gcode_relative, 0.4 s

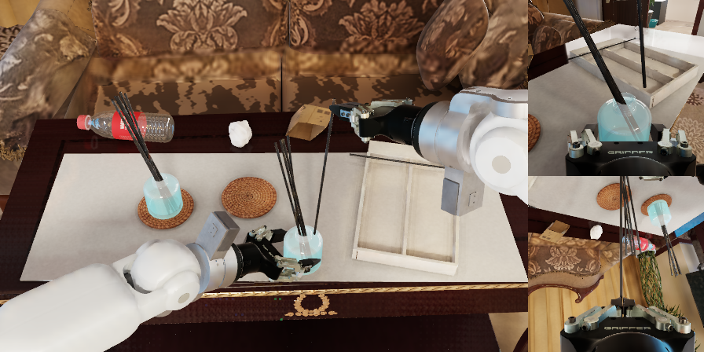R 671 -88 331, 72 57 -40, -54 82 19, 2. L 643 -52 36, 51 -70 -49, -81 -59 0, 68. Camera 8 -3 886, 69 2 -72, 1 -100 -2

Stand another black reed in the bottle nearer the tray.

T1 G91 G1 X-4.0 Y18.8 Z0.1 A-2.7 B-1.6 C2.9 S0.0
T2 G91 G1 X0.0 Y0.0 Z0.0 A0.0 B0.0 C0.0 S57.9
